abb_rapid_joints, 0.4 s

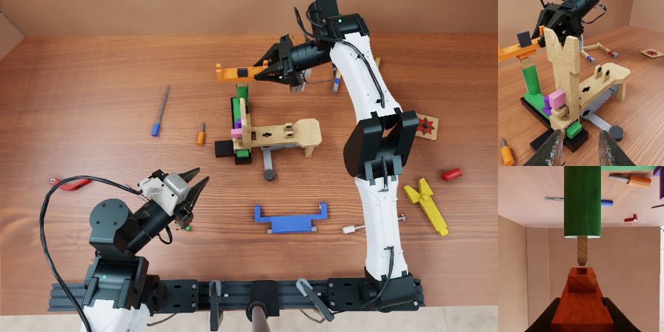R joints 11 153 149 -71 -66 108, 505 2 159, -6 91 -40, -100 -6 2, 28. L joints -5 29 11 4 39 11, 232 127 199, 71 -68 -20, -69 -72 -2, 25. Camera 62 30 787, 31 0 -95, -1 -100 0
T_ROB_R: MoveAbsJ [10.9,153.2,148.8,-70.6,-65.6,107.6], vmax, fine, tool0;
T_ROB_R: g_MoveTo 27.8;
T_ROB_L: MoveAbsJ [-4.9,29.4,10.9,4.0,38.8,10.9], vmax, fine, tool0;
T_ROB_L: g_MoveTo 25.1;

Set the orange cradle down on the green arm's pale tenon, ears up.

T_ROB_R: MoveAbsJ [10.9,154.0,150.0,-70.9,-65.9,106.9], vmax, fine, tool0;
T_ROB_R: g_MoveTo 15.7;
T_ROB_L: g_MoveTo 25.8;
